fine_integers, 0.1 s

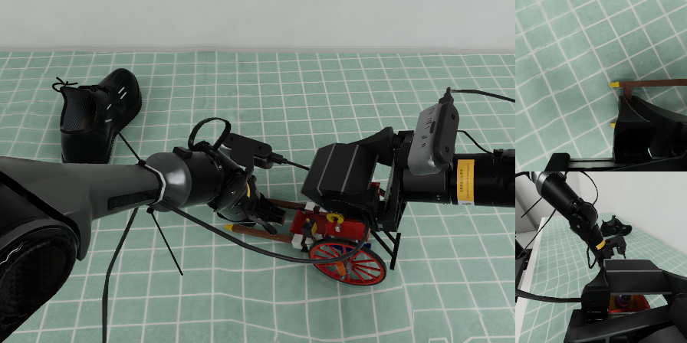R 334 -59 174, 35 85 -40, 93 -38 1, 79. L 386 62 15, 37 -17 -91, -39 -92 1, 12. Camera 12 52 577, 63 -1 -77, -1 -100 1
33394,-5950,17443,-18385,-12503,-12106,7930,38575,6214,1475,29286,-5876,6200,1159

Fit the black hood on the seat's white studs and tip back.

33183,-6244,16460,-18470,-12519,-12013,3908,38578,6233,1476,29285,-5878,6200,610
